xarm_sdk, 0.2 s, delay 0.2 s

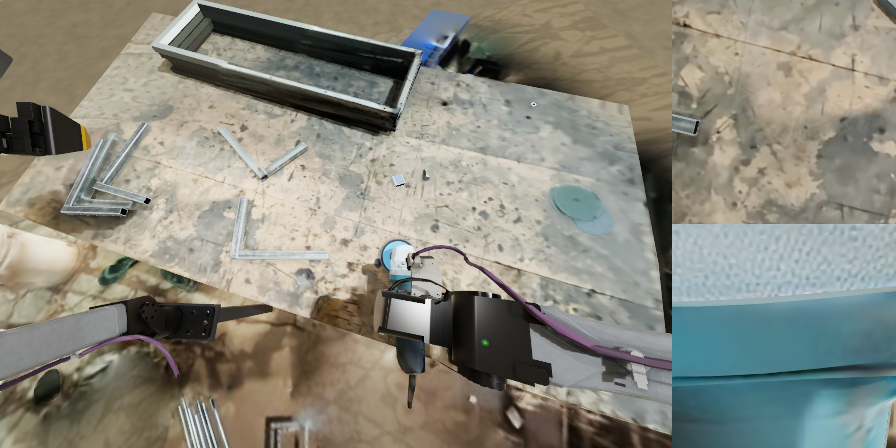R 60 -150 56, 14 1 -99, 1 -100 -1, 91. L 278 444 297, 45 -1 -89, -2 -100 0, 93. Camera 65 -4 549, 33 4 -94, 3 -100 -3
right.set_servo_cartesian([59.5, -149.9, 56.0, -179.6, -8.3, 0.3])
right.set_gripper_position(835)
left.set_servo_cartesian([277.8, 443.6, 296.5, 179.7, -26.9, -0.8])
left.set_gripper_position(850)

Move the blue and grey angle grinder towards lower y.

right.set_servo_cartesian([60.8, -147.5, 45.8, -180.3, -7.9, 1.8])
right.set_gripper_position(847)
left.set_servo_cartesian([277.7, 443.6, 296.6, 179.7, -26.9, -0.8])
